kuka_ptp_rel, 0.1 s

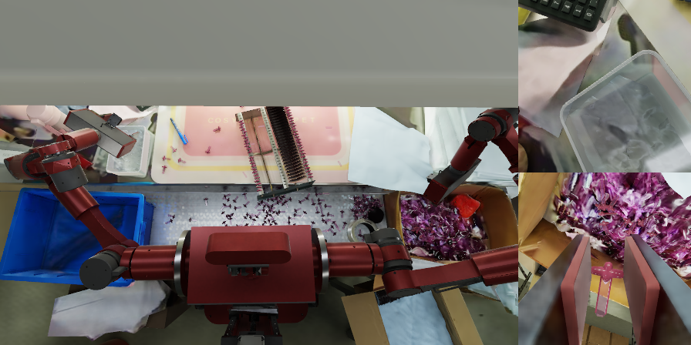R joints 66 35 -48 -100 131 122 -1, 203 -582 226, -42 -12 -90, 54 -83 -14, 17. L joints -18 51 -40 -121 -93 120 -40, 448 413 279, 58 -2 -81, -50 -80 -34, 92. Torso joints 386. Base. Camera 65 -20 1036, 28 0 -96, -2 -100 0

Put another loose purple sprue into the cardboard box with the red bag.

R: PTP_REL {A1 0.43, A2 -0.18, A3 -0.21, A4 -0.33, A5 0.01, A6 0.26, A7 0.28}
R: GRIP(0.0)
L: GRIP(91.8)
